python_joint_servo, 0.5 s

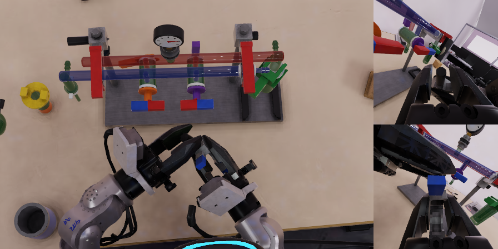R joints 1 -4 27 -44 -33 25 16, 274 -7 143, 87 50 0, 44 -77 47, 22. L joints -21 20 4 -32 -64 49 -14, 283 10 181, 55 -83 9, -74 -44 51, 28. Camera 82 29 927, 28 -2 -96, -6 -100 0
right.servo_j([0.019, -0.076, 0.478, -0.760, -0.571, 0.429, 0.281])
right.gripper.move(0.022)
left.servo_j([-0.362, 0.340, 0.065, -0.561, -1.109, 0.848, -0.240])
left.gripper.move(0.028)

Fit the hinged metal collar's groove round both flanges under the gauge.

right.servo_j([-0.090, -0.419, 0.103, -0.508, -0.307, -0.051, 0.382])
right.gripper.move(0.000)
left.servo_j([-0.392, 0.549, 0.262, -0.589, -1.315, 0.983, -0.302])
left.gripper.move(0.029)
